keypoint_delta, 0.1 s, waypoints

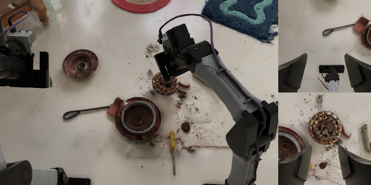R 114 687 448, -22 86 47, 90 -1 44, 60. L -329 542 325, 3 86 50, 100 0 -6, 87. Camera 850, -1 88 47, 100 1 0

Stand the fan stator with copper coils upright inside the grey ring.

R493526515496499499505500502 L500500500
